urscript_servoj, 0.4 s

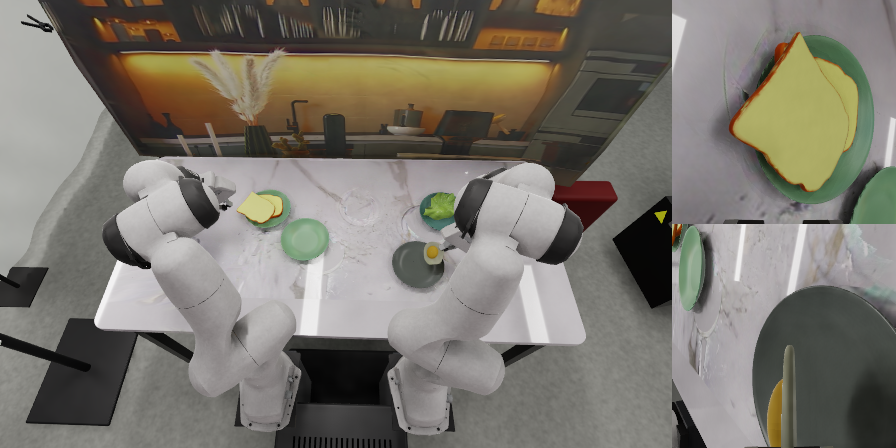R joints -28 23 -2 -131 37 108 -26, 385 -328 105, -19 76 -63, 16 -60 -78, 4. L joints 41 29 -13 -113 -33 124 87, 533 422 128, 10 -57 -82, 16 -80 58, 15. Camera -199 -8 1183, 53 3 -85, 2 -100 -2
servoj([-0.4816, 0.3945, -0.0390, -2.2853, 0.6435, 1.8819, -0.4547]) # right
rq_move(243) # right
servoj([0.7172, 0.5125, -0.2271, -1.9772, -0.5832, 2.1719, 1.5150]) # left
rq_move(207) # left

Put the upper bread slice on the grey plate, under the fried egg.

rq_move(251) # right
servoj([0.7560, 0.7037, -0.2436, -1.7871, -0.6584, 2.0486, 1.5786]) # left
rq_move(0) # left
